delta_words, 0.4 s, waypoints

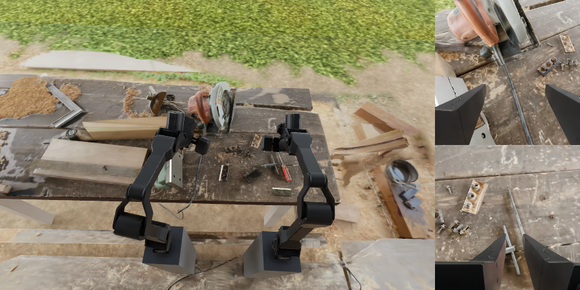R 282 842 521, 4 89 46, 99 1 -10, 19. L -91 777 527, 34 72 61, 88 -1 -47, 66. Camera 965, 1 85 53, 100 -1 0

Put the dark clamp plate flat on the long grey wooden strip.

R right 5 up 3 near 6 tipaway 0 close 1 L right 107 down 57 away 24 tipaway 1 cw 16 tipright 1 open 1
